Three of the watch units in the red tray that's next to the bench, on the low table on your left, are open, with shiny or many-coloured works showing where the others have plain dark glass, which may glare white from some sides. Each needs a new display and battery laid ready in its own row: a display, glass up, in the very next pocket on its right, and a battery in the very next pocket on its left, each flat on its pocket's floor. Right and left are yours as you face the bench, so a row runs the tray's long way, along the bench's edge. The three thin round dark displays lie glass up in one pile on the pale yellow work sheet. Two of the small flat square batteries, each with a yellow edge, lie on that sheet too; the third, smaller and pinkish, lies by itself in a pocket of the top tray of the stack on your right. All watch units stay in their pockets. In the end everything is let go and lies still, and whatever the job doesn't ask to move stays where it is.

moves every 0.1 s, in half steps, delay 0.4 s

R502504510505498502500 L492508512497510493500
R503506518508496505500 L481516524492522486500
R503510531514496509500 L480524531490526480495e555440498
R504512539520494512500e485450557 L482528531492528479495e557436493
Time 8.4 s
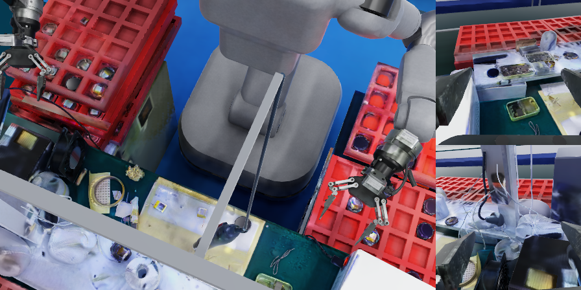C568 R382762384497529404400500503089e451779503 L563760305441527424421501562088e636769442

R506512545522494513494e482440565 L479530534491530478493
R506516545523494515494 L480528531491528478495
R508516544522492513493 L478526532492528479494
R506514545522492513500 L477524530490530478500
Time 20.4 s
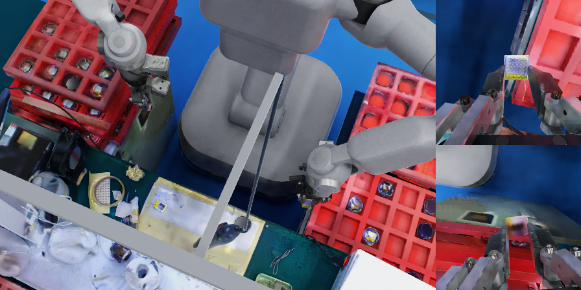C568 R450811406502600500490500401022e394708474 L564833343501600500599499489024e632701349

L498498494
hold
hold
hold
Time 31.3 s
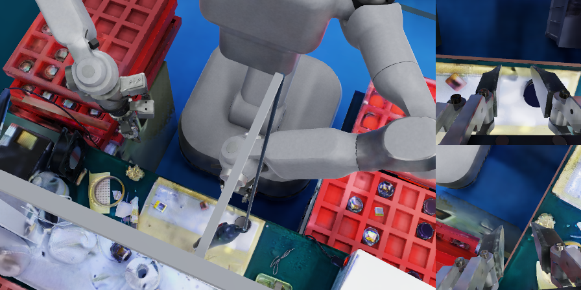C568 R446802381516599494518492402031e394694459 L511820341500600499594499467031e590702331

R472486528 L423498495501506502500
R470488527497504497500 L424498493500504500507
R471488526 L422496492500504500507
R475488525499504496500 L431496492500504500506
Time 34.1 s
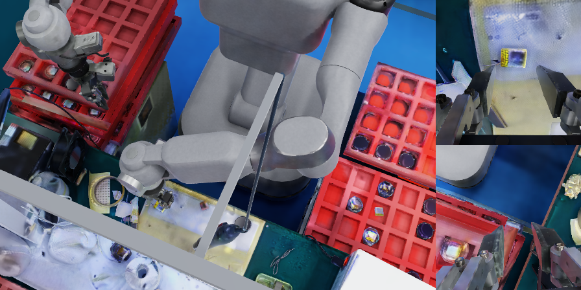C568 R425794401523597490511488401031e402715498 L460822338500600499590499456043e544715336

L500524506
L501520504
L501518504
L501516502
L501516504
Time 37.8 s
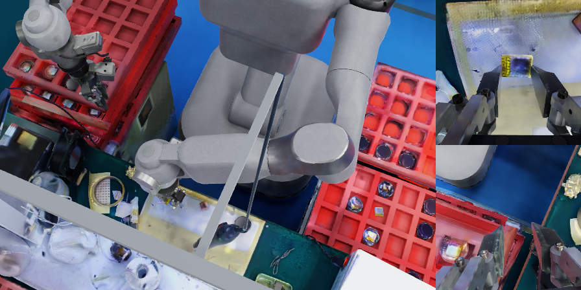C568 R425794401523597490511487401031e402715498 L471821339500600499590499457029e555714333

L569500508500494500490
L568500510500494500490
L569502508498492501490
L567504508499494503490
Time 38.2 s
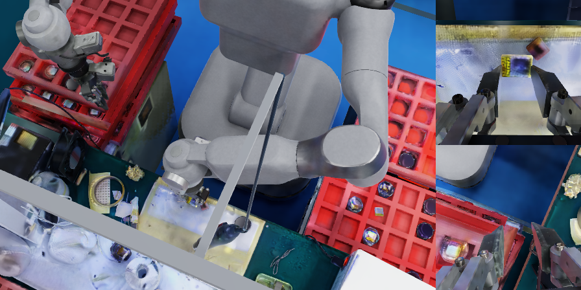C568 R425794401523597490511487401031e402715498 L485821340500600500592499462029e567710330

L568504510501494502490
L568504510500492500490e558484506
L567506508500492500490e557482508
L569506508500494500490
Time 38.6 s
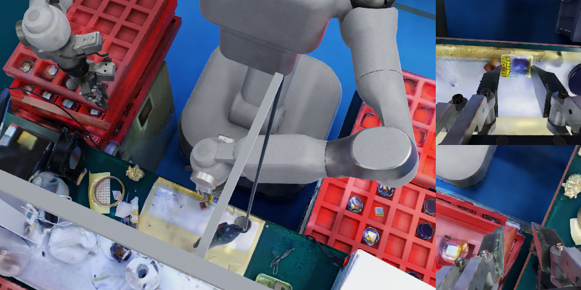C568 R425794401523597490511487401031e402715498 L501822341500600499595500468029e582709330

L569506508500494500490
L568508510500494500490
L568508510500492500490
L567508508500492500490
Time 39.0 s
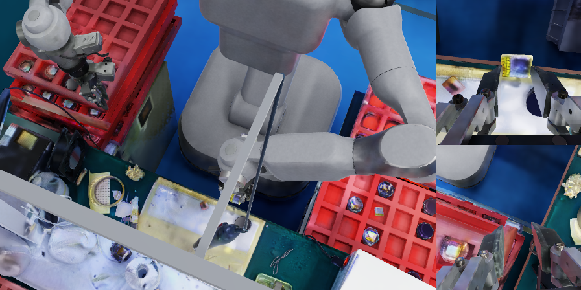C568 R425794401523597490511487401031e402715498 L514824342500600499596500473029e593707331

L567508508499492503490
L567508508499492503490
L566508511500492500490
L566508509500492500490
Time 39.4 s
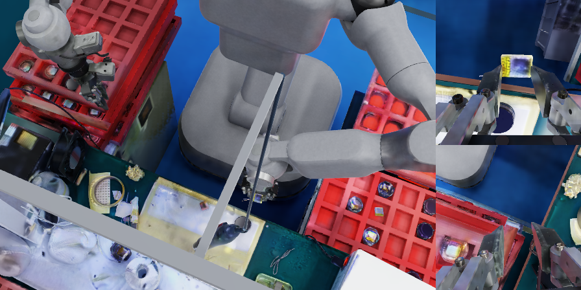C568 R425794401523597490511487401031e402715498 L529826344501600500598499478029e606707334

L567508508500492500490
L567508508500492500490
L566508509501494502490
L566508509501492502490
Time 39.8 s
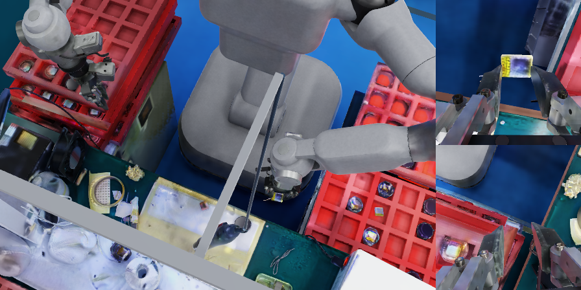C568 R425794401523597490511487401031e402715498 L543829345500600499599499484029e620707341

L566508509500492500490e555492549
L566508509500492500490
L567508508500492500490
L567510506500492500490
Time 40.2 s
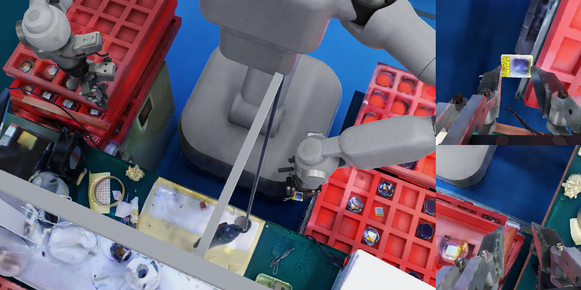C568 R425794401523597490511487401031e402715498 L557831346500600499599499490029e633707349

L564510505499492503490
L567510506499492503490
L566508509500492500490
L564508505500492500490
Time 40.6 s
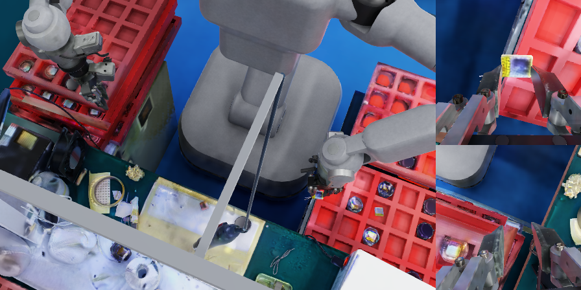C568 R425794401523597490511487401031e402715498 L572833348501600500600499495029e645707361

L565508503498490501490
L567510502498490501490
L568510504501492502490
L569510501500490500490
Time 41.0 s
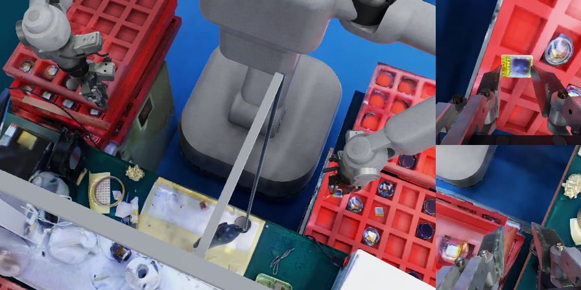C568 R425794401523597490511487401031e402715498 L586836350501600500600499501029e655709376

L569510497498490501490
L566510500498492501490
L574510504500490500490
L570510503500490500490
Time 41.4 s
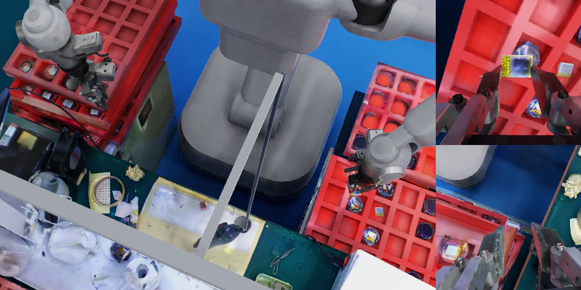C568 R425794401523597490511487401031e402715498 L600838352501600500600499506029e661711393

L573510500497490499490
L572510502497490499490
L572510502500490500490
L572514502500492500490e501478515
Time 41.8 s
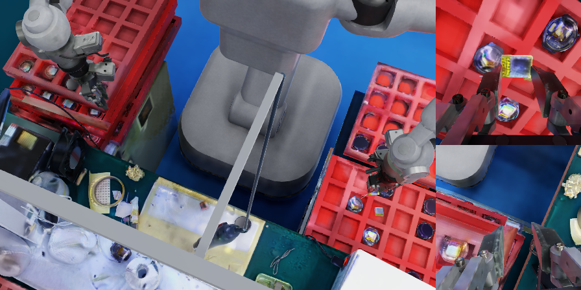C568 R425794401523597490511487401031e402715498 L616841353500600500599500513029e664712408

L575516501499490498490e500474504
L575518505499490498490
L563522502499494498490
L553526503
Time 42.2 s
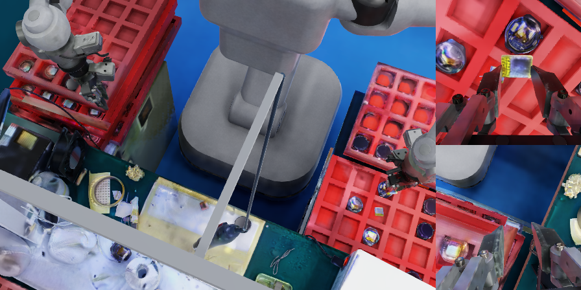C568 R425794401523597490511487401031e402715498 L628843354500600500598500518029e665712416

L536534503
L522536502e499494464
L512526498e499494468
L506522500
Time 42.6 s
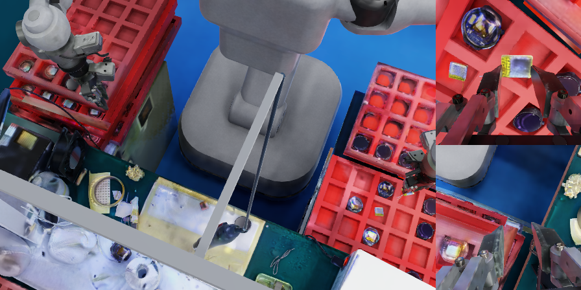C568 R425794401523597490511487401031e402715498 L641847355501600499597500523029e665709416

L504520499
L499518498
L500512494
L498512494
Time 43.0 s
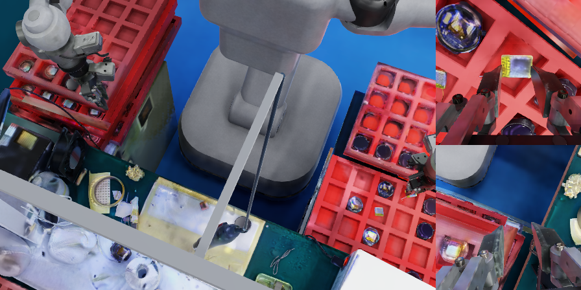C568 R425794401523597490511487401031e402715498 L645853356501600500597499523029e665709411

L497512493
L498512494
L500508494
L500506494
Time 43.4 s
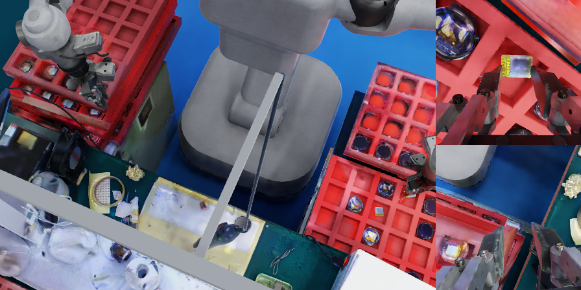C568 R425794401523597490511487401031e402715498 L645857356501600500597499523029e664709407

L497504493
L497502493498498501514
L497500493499498503507
L497500493
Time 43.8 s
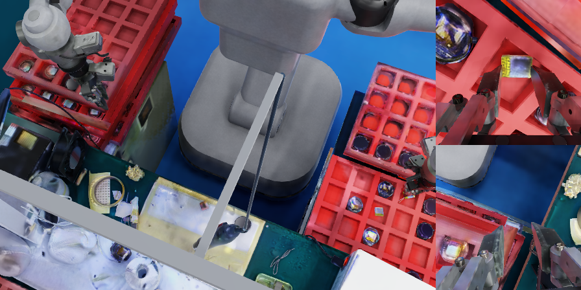C568 R425794401523597490511487401031e402715498 L645859357501600500597499523029e664709404

L498498494
L496498495
L496498495
L499498496
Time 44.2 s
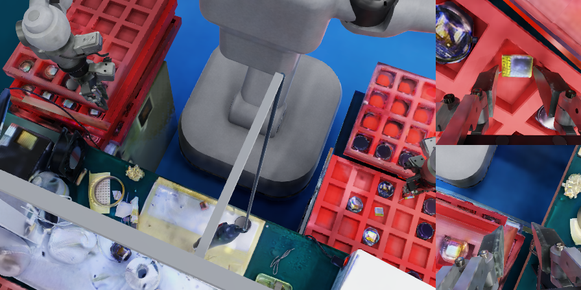C568 R425794401523597490511487401031e402715498 L645860356501600500597499524036e664709404

hold
hold
hold
hold
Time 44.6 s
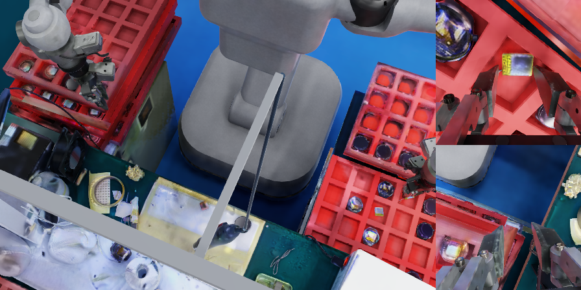C568 R425794401523597490511487401031e402715498 L645860356500600500597500524036e664709404

L497482499
L497462499
L474436495
L455420494
L421420490
L406428489498500501500
L396432493
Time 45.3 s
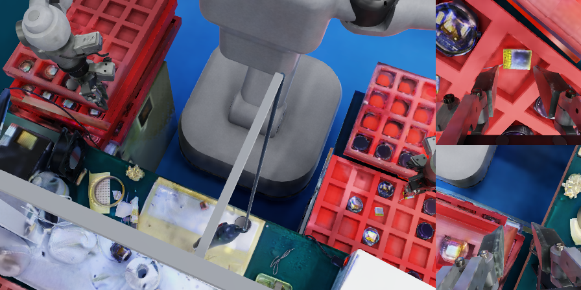C568 R425794401523597490511487401031e402715498 L645854356501600500597499524036e665709409

L396432491
L401436489498500501500
L405438487
L417452491
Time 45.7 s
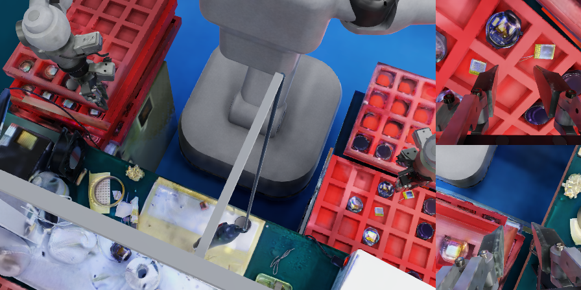C568 R425794401523597490511487401031e402715498 L631839355501600500597499526036e665709417

L425462490499500503500
L433468494
L431476492
L424484493
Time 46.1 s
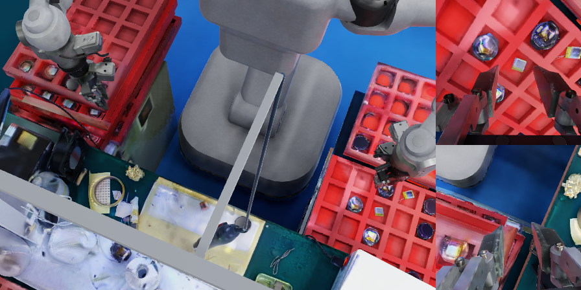C568 R425794401523597490511487401031e402715498 L611826353501600500596499527036e665709411

L427488494
L430494497500500500500
L428500498
L429502499
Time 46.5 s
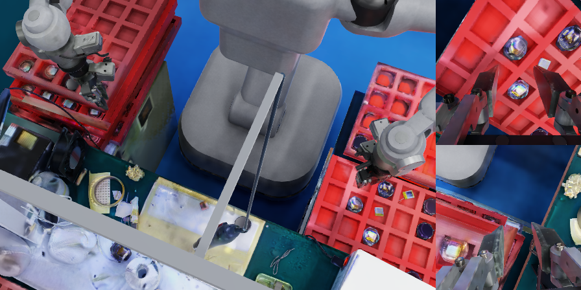C568 R425794401523597490511487401031e402715498 L598821351500600500596500528036e664710402

L430500497500500500500
L430500497
L430500497
L431502494499498498500
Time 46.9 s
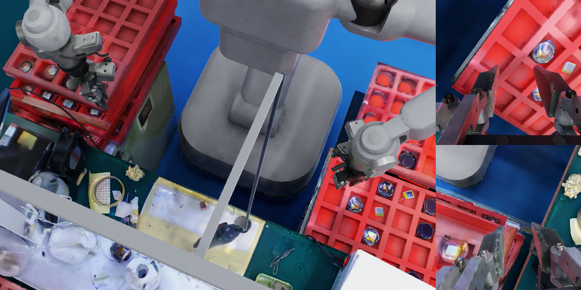C568 R425794401523597490511487401031e402715498 L584820350500600499596500528036e659710385

L429502493
L431502494
L431502492
L431502492
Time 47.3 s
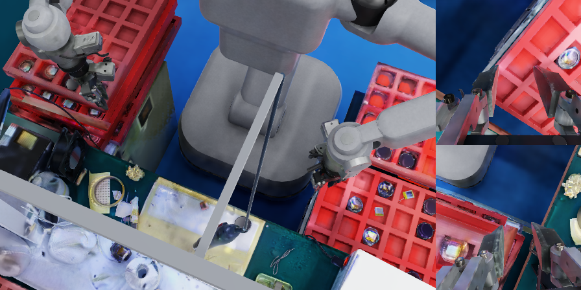C568 R425794401523597490511487401031e402715498 L569820349500600499596500529036e650709368

L431502492500498500500e430494439
L431502492e427494444
L432502490
L431500488
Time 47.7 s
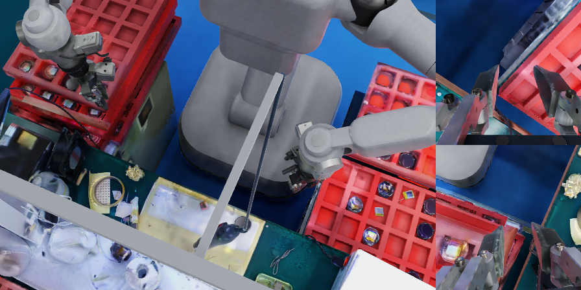C568 R425794401523597490511487401031e402715498 L554819348501600499595500530036e637709353

L432502490
L429502489500496500500
L432502490
L432500490
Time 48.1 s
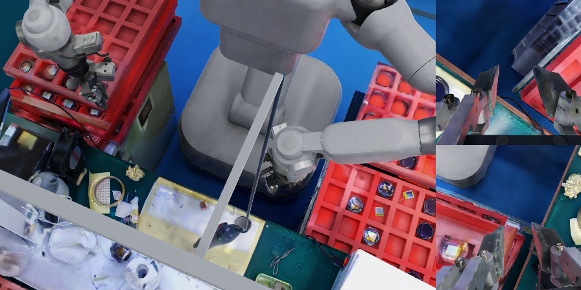C568 R425794401523597490511487401031e402715498 L538819346500600499595500530036e620709341

L430500490e423494474
L429500489e423492478
L433500481499498498500
L431500482
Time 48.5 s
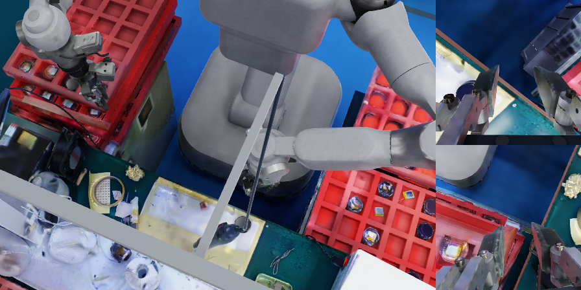C568 R425794401523597490511487401031e402715498 L526819345500600499595500532036e608710335

L430498484
L436502488500496500500
L444504489
L457506493e450492498
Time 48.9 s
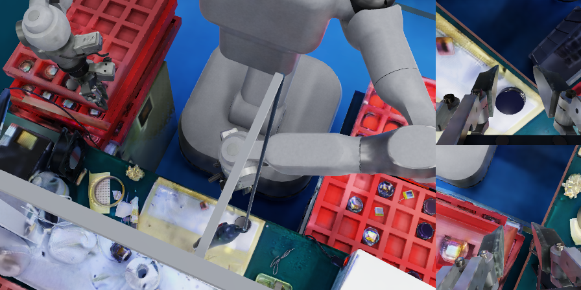C568 R425794401523597490511487401031e402715498 L509818342501600499595500532036e592710331

L466506494e457486499
L474504489
L482504492
L486508497
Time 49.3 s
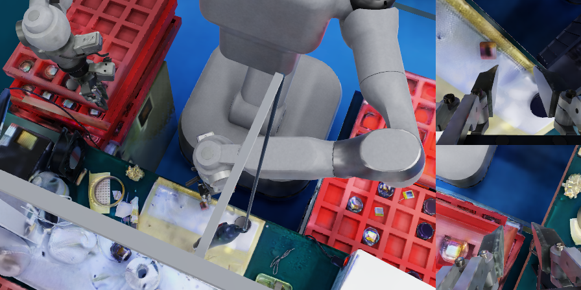C568 R425794401523597490511487401031e402715498 L497819341500600500594500533036e581711329

L489510500
L490512502
L490512502
L490514502
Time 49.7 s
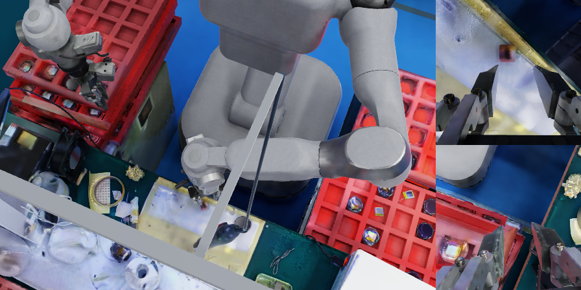C568 R425794401523597490511487401031e402715498 L493819339500600499594500533036e575710329

L490512502
L496508501
L499506503
L501504502
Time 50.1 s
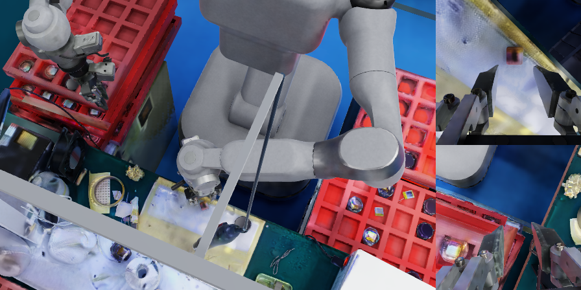C568 R425794401523597490511487401031e402715498 L491821339500600499594500534036e573711329

L501504502
L501504502
L501504502
L501504502
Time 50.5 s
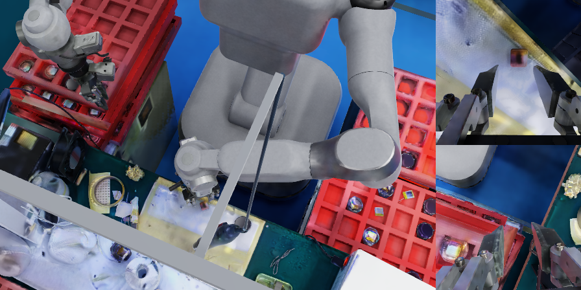C568 R425794401523597490511487401031e402715498 L490822339500600499594500534036e572712330

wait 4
L503514501500502500500
L505524502500506500500
L508524503
L504520500
L500516500
L500516500
L500514500e492494501
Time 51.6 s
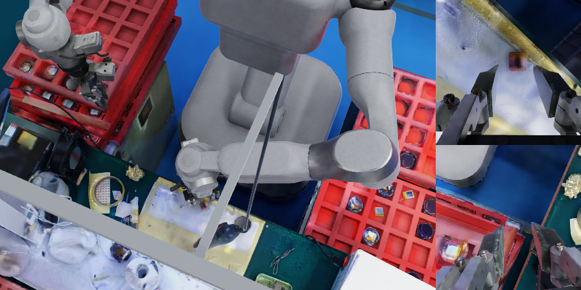C568 R425794401523597490511487401031e402715498 L491825339501600499595500531036e572713330

L502512499e492492501
L503508497
L500506496
L501506497
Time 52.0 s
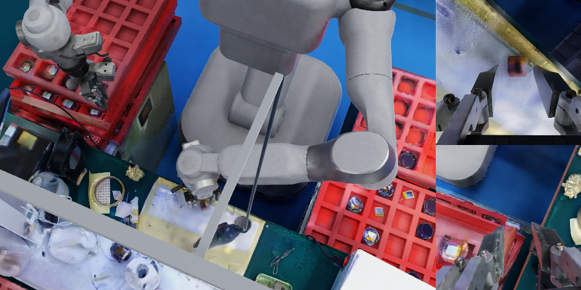C568 R425794401523597490511487401031e402715498 L491828340500600500595500531036e571715330

L501506497500500500477
L501506497500500500477
L504506499499500498483
L504502500499500498493
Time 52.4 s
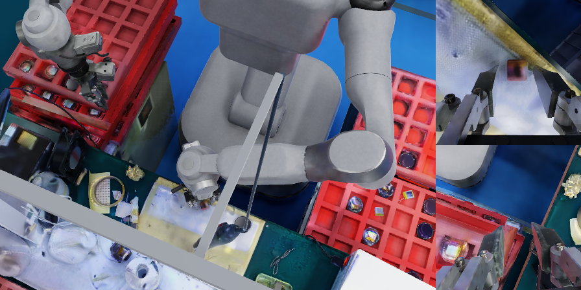C568 R425794401523597490511487401031e402715498 L491829340500600500595500531035e570714330

L504502500500500500493
L504502500500500500493
L504502500
L504502500
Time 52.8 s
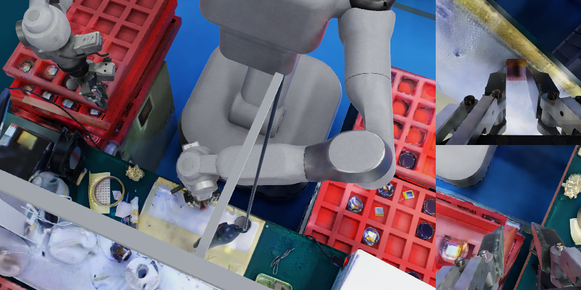C568 R425794401523597490511487401031e402715498 L490830339500600499595500531020e570714330

L504502500
L504502500
L504502500
L504502500
L504502500
L504502500
L504502500
L504502500
L504502500
L504502500
L504502500
L506482500
L507464502
L523448500
L540444499
L560462500
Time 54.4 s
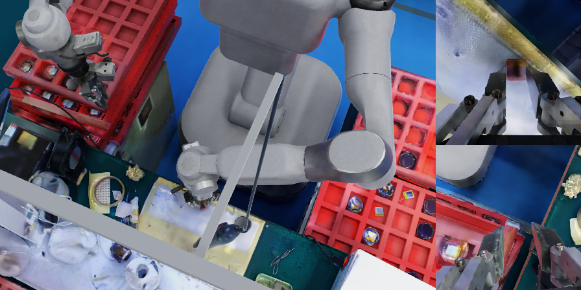C568 R425794401523597490511487401031e402715498 L491829339500600499595500530020e571713330

L564482505
L569492508
L569496506500498500490
L569496501
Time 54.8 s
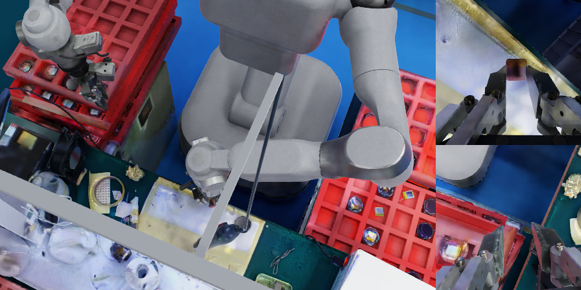C568 R425794401523597490511487401031e402715498 L498822339501600499595499531020e578709329

L568498499500500500504e563478512
L568500498e562478517
L569502495501500502490
L571504494
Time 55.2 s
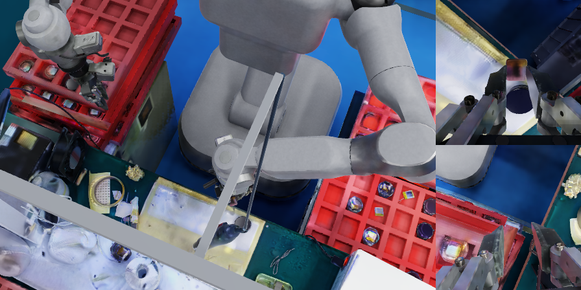C568 R425794401523597490511487401031e402715498 L512821340501600500595499532020e591706331

L568506493498498501504
L567508491
L565508492500500500490
L567510489
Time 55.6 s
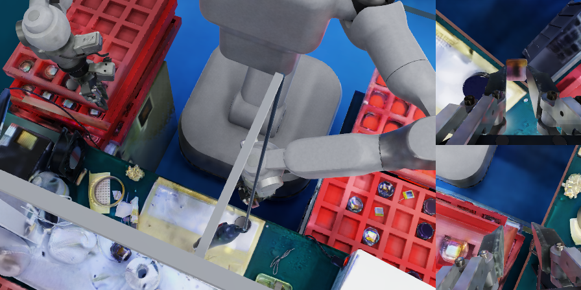C568 R425794401523597490511487401031e402715498 L527822339501600500595499532020e605703334

L566510488501498502504
L566510488
L565510486498498501490
L564512484
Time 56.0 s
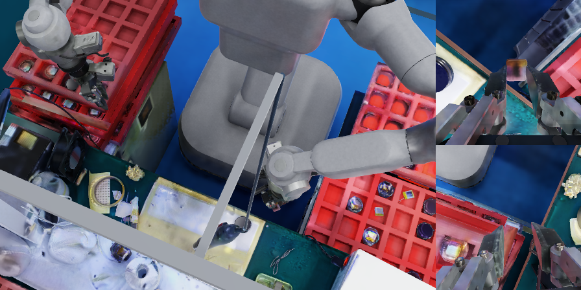C568 R425794401523597490511487401031e402715498 L541824337501600499595499532020e617703339

L563512486500498500504
L564512484
L567514479499498503490
L567514480
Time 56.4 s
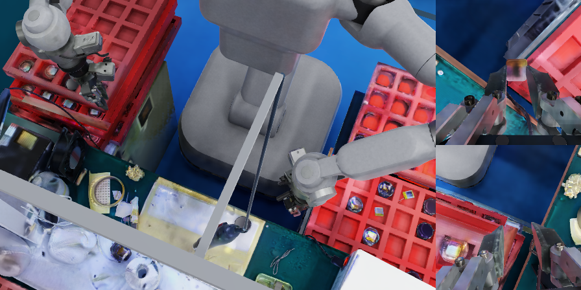C568 R425794401523597490511487401031e402715498 L555827335501600499594499533020e629703346

L566512481500496500504e536496538
L565512479e533496535
L566512477498498501490
L567514480
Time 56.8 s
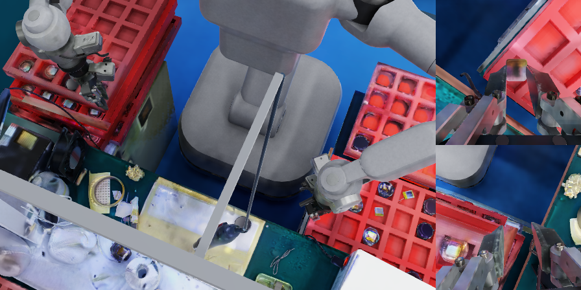C568 R425794401523597490511487401031e402715498 L569831332501600500594500533020e639704355

L567514480498498501504
L567512479
L567512479498496501490
L569512478
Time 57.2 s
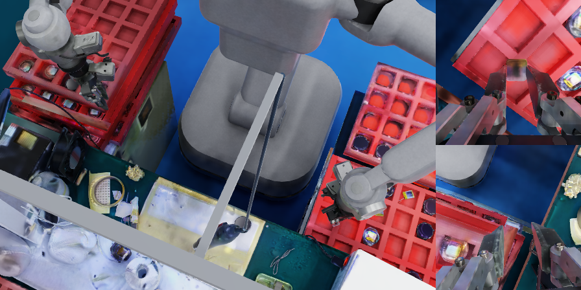C568 R425794401523597490511487401031e402715498 L583834329501600500594499534020e646704362

L569514480500496500504
L567514479
L568512476497498499490
L569514480
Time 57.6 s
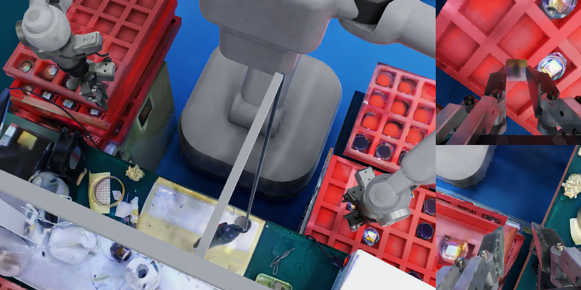C568 R425794401523597490511487401031e402715498 L596838327500600500594500535020e651706370

L567516480498496501504
L569520480
L570522482500498500490
L561526485
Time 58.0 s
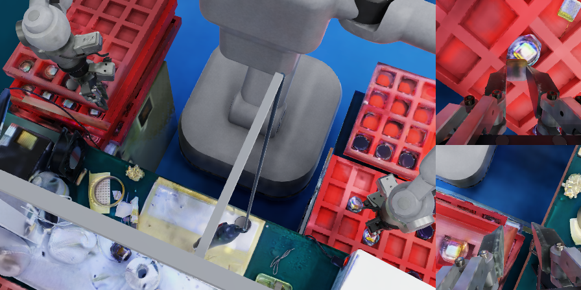C568 R425794401523597490511487401031e402715498 L610841323501600500594499535020e655707376

L551528487499498498504
L534534493
L520536497500498500490
L514526497
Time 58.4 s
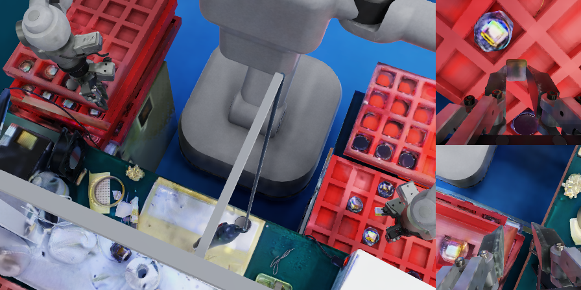C568 R425794401523597490511487401031e402715498 L623845320500600500593500536020e656708378

L509522496500500500504
L500520496
L501518497499500498490
L501512497
